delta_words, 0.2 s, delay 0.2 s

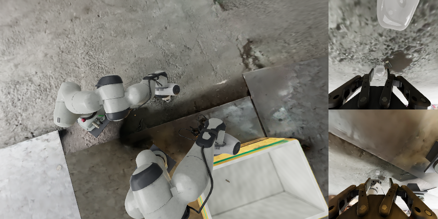R 209 996 54, -41 84 37, -65 2 -76, 63. L -65 1240 396, -44 85 31, -60 -1 -80, 45. Camera 1274, 0 99 16, 100 0 0

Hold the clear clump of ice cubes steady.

R right 0 tipaway 0 close 1 L left 1 down 12 away 8 cw 1 tipright 1 close 1
